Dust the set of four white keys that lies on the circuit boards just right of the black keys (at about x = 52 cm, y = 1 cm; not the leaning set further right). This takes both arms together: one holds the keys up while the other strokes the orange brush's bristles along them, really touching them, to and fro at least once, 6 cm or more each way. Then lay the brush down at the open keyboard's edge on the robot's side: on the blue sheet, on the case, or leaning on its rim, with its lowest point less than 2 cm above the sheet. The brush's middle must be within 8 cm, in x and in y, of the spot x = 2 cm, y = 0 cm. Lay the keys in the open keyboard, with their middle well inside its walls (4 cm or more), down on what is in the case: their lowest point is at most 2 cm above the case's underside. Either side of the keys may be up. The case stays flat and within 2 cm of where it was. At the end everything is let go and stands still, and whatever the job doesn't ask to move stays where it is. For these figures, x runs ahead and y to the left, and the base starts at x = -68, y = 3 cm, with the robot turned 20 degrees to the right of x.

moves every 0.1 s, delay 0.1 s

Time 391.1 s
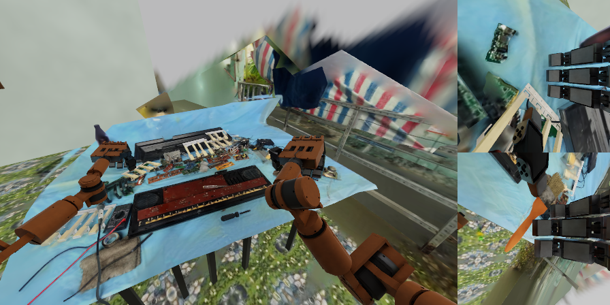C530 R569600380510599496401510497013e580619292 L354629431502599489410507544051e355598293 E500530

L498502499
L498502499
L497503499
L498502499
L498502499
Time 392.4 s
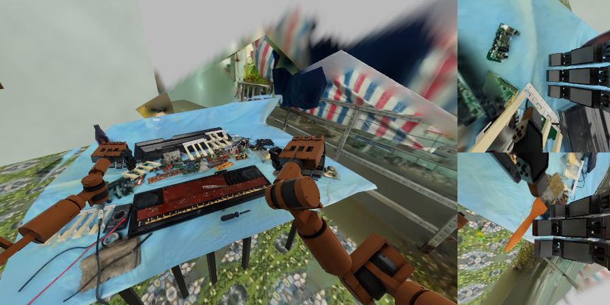C530 R569600380510599496401510497013e580619292 L354629431502599489410506543051e356598293 E500530

L499500499
L499499499
L499499500
L500499500
L500498500
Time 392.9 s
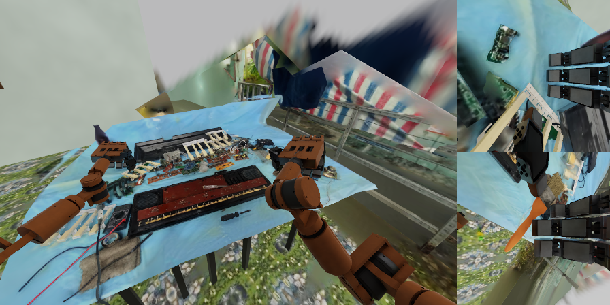C530 R569600380510599496401510497013e580619292 L353629431501599488410506543051e355598293 E500530

L500498500
L500498501
hold
L500500500500498500500
L499501500500497501500
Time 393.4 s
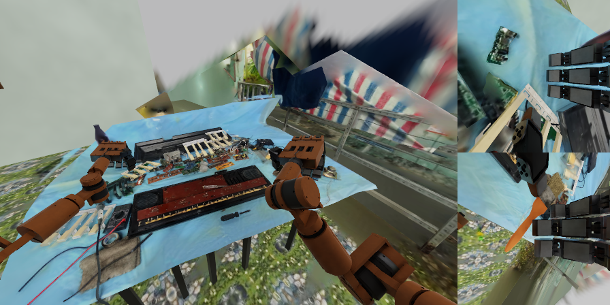C530 R569600380510599496401510497013e580619292 L353629431501599488409506542051e355598293 E500530

L499501500
L499502500
L499502500
L500500500
hold
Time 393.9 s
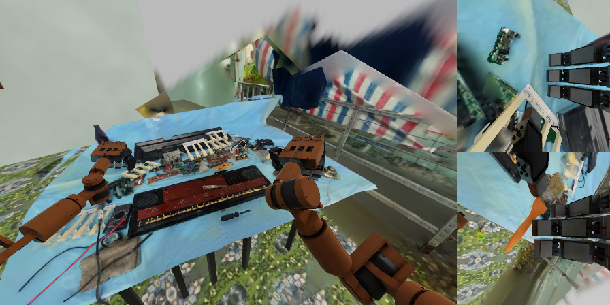C530 R569600380510599496401510497013e580619292 L352629431501599488409505540051e356598294 E500530

L500499500
L499499500
L500498501
hold
hold
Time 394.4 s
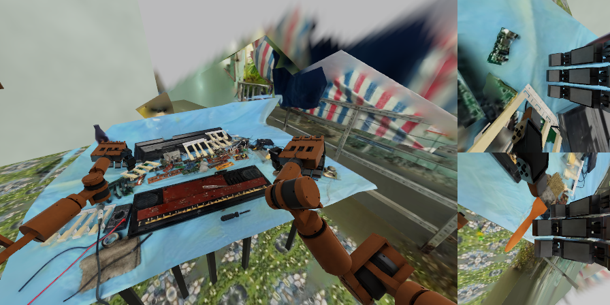C530 R569600380510599496401510497013e580619292 L352629431500599488409505541051e356598294 E500530

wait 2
L499499500
hold
L499498500
L500497500499500501500
L500498500
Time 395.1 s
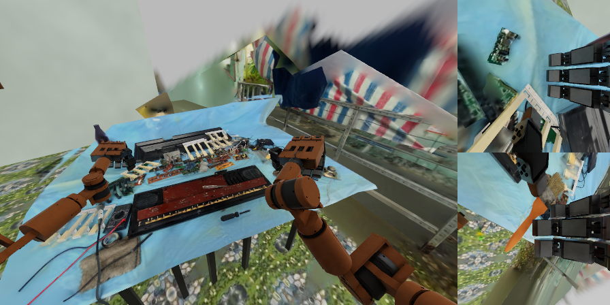C530 R569600380510599496401510497013e580619292 L352629431500599487409505540051e356598294 E500530

L499499500
L498499500501500501500
L498499499
L497498499500500502500
L497499499
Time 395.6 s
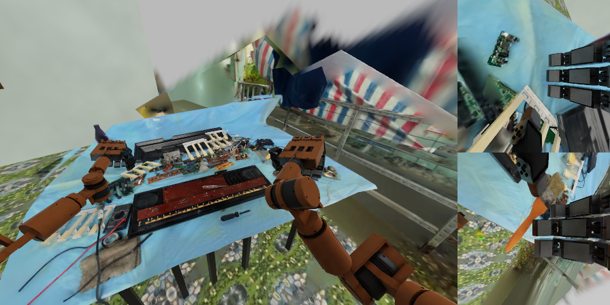C530 R569600380510599496401510497013e580619292 L352628431498599487409503540051e356597294 E500530

L498499499500501502500
L498500499
L498500499500500502500
L498501499
L498501499500500502500
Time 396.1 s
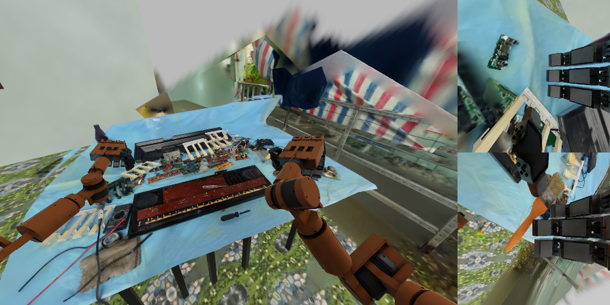C530 R569600380510599496401510497013e580619292 L351628430495599487409500541051e355597293 E500530

L498500499
L498500499
L499501499500500502500
L499502499
L500502500500500502500
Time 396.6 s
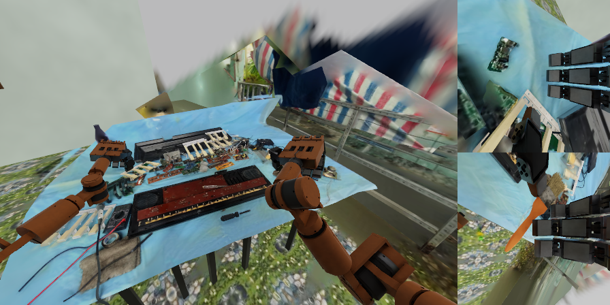C530 R569600380510599496401510497013e580619292 L350628430491599488409497541051e355598293 E500530

L500502500
L500501500
L500502499
L500502499501500501500
L500502500
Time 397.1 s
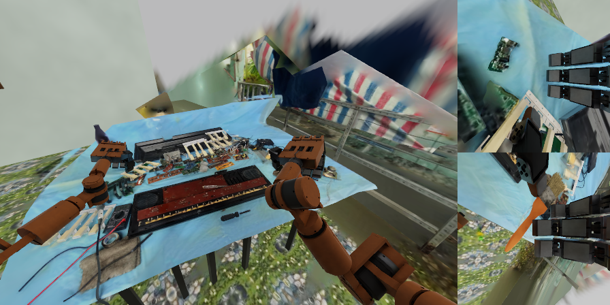C530 R569600380510599496401510497013e580619292 L350629429490599488409496541051e355598293 E500530

L500502500
L501502500
hold
L500502500
hold
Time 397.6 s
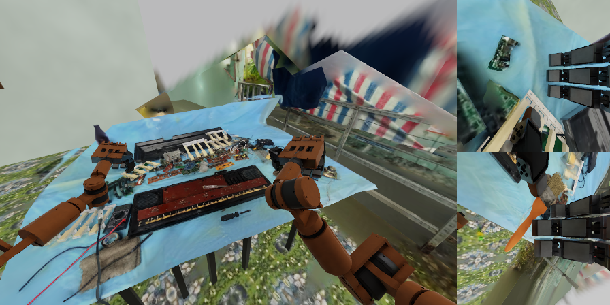C530 R569600380510599496401510497013e580619292 L350630429489599488409495541051e355599292 E500530

L500501500
L500502499
L500502499
L500502500
hold
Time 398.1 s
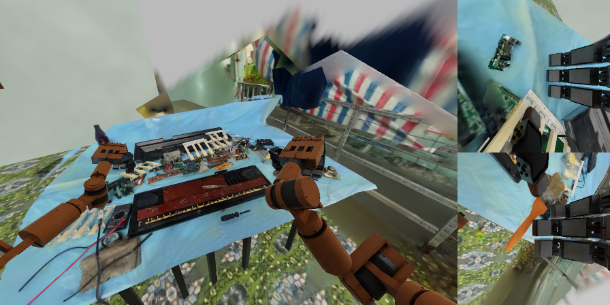C530 R569600380510599496401510497013e580619292 L350631429489599489409495541051e356600292 E500530

hold
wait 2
L500502499
L501503499499501501500
L501502499
L501502500
